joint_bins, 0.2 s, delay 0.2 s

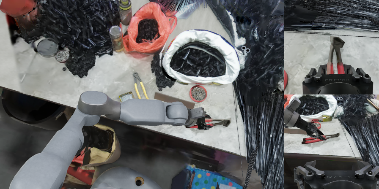R joints -9 -27 -86 136 61 12 10, 297 -337 179, 79 22 -58, 27 -96 0, 101. L joints 13 -76 56 -69 -61 30 -2, 557 -200 29, 37 -61 -70, -86 -52 0, 44. Camera 160 -7 1143, 31 16 -94, 46 -89 0

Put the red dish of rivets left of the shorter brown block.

128 128 128 128 128 128 128 255 128 128 128 128 129 127 130 159
